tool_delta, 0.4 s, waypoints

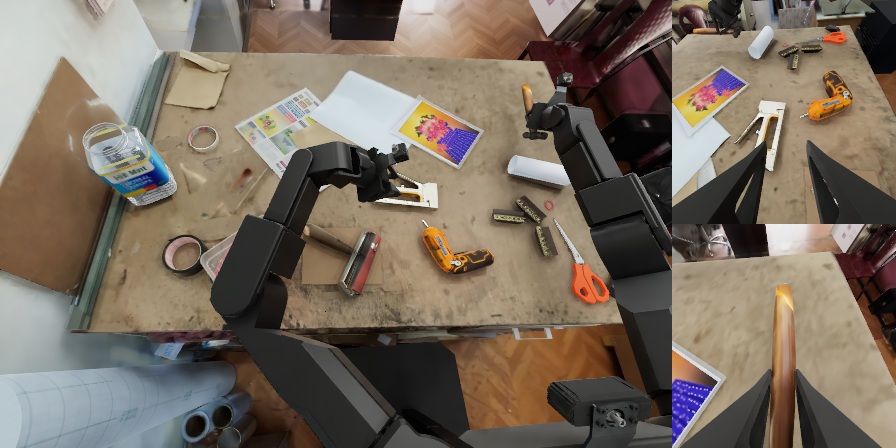R 598 675 641, 8 70 71, 99 1 -12, 25. L 153 595 353, 79 60 8, 8 3 -100, 42. Base. Camera 765, 3 92 39, 100 -4 0

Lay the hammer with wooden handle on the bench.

R493498511500500500475 L500500500499501501500 B500500500
